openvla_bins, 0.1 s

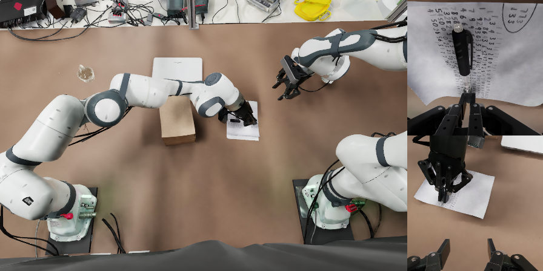R 343 -199 1097, -45 44 78, -26 -90 36, 61. L 241 -67 1132, 59 42 69, 5 -87 49, 11. Camera 1039, 1 -39 -92

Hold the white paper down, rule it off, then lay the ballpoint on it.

128 128 128 128 128 128 176 128 128 128 128 128 128 1
